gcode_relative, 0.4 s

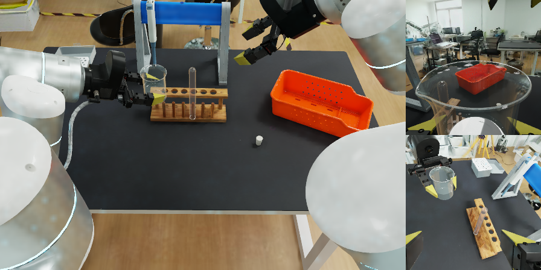R 681 -88 361, 23 67 -71, 96 -27 5, 85. L 686 116 225, 28 -88 -38, -95 -30 -1, 55. Camera 40 21 820, 64 -2 -77, -1 -100 2

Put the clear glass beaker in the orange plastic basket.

T1 G91 G1 X-29.2 Y50.0 Z-6.9 A-3.0 B3.6 C5.8 S84.6
T2 G91 G1 X-22.4 Y-62.4 Z6.1 A-0.3 B0.2 C-0.9 S38.5
